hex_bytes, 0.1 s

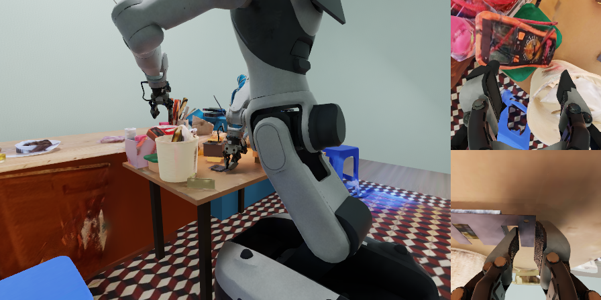R 16 334 1043, -18 97 -16, 84 7 -55, 16. L -284 97 1095, 0 91 40, 100 1 -4, 59. Camera 352, 0 23 97, 100 0 0

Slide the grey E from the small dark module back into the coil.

7EC8007C3800800800FFF800800800800800800815
